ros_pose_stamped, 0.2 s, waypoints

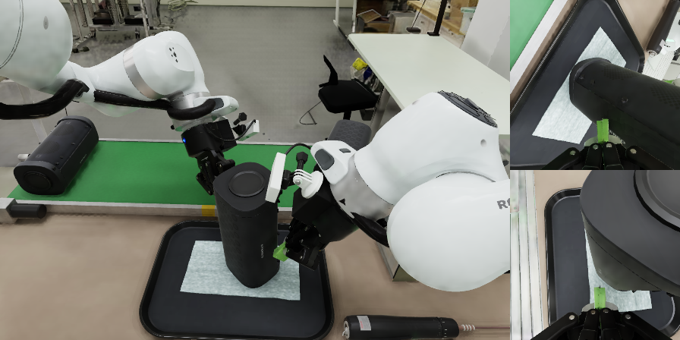R 307 -54 118, 12 51 -85, 99 -15 5, 0. L 421 46 117, -60 -35 -72, -52 -52 68, 0. Camera -51 -4 576, 79 -1 -62, 0 -100 1
right_pose: {position: {x: 0.3073, y: -0.0544, z: 0.1182}, orientation: {x: -0.727, y: -0.631, z: -0.220, w: 0.160}}
right_gripper: {position: 0.0001}
left_pose: {position: {x: 0.4207, y: 0.0462, z: 0.1168}, orientation: {x: 0.844, y: -0.385, z: -0.215, w: 0.304}}
left_gripper: {position: 0.0000}

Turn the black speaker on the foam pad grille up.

right_pose: {position: {x: 0.3053, y: -0.0535, z: 0.1184}, orientation: {x: -0.720, y: -0.634, z: -0.221, w: 0.177}}
right_gripper: {position: 0.0002}
left_pose: {position: {x: 0.4235, y: 0.0458, z: 0.1173}, orientation: {x: 0.844, y: -0.384, z: -0.225, w: 0.299}}
